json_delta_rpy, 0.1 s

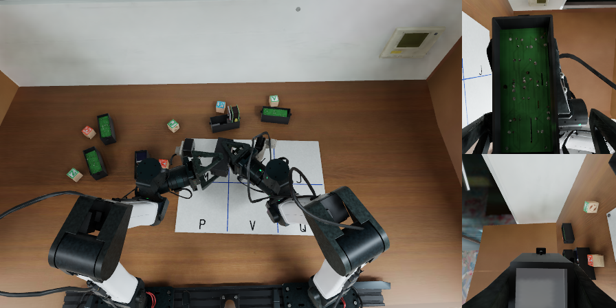R 382 -2 174, 69 72 -1, -2 0 -100, 40. L 324 18 187, 28 -96 1, 0 1 100, 79. Camera -6 -3 899, 45 -2 -89, -3 -100 0

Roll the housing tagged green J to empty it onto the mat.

{"right": {"position": {"x": -4.2, "y": -4.4, "z": -6.9}, "rotation": {"roll": -0.5, "pitch": 0.0, "yaw": 0.4}, "grip": 0.27}, "left": {"position": {"x": -3.7, "y": 10.4, "z": 0.3}, "rotation": {"roll": 0.1, "pitch": -0.3, "yaw": -0.2}, "grip": 0.84}}
